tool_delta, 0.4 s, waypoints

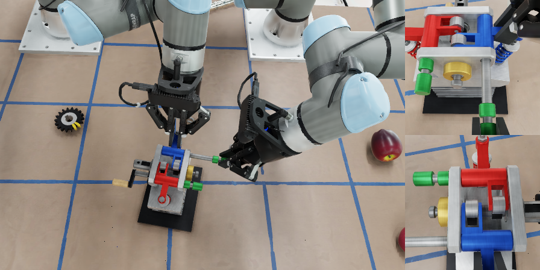R -19 613 336, -7 91 -41, -99 0 17, 12. L 89 614 294, -55 83 8, 15 1 99, 16. Camera 799, 6 87 50, 100 -6 0

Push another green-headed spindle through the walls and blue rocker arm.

R501499499517499508515 L520500513500500500488
